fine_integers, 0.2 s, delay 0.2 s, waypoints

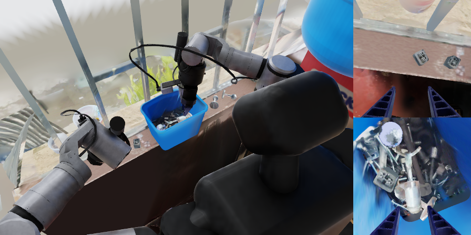R 472 -39 130, -3 23 -97, 93 -34 -11, 37. L 407 285 155, 53 0 -85, 26 -95 16, 44. Camera -90 274 884, 56 -28 -78, -45 -89 0
47200,-3857,13005,-24107,-16640,-1592,3666,40675,28530,15513,29091,4508,8329,4382

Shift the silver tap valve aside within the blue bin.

46932,-3499,11405,-24286,-16485,-1627,3572,40683,28449,15580,29093,4506,8325,4310
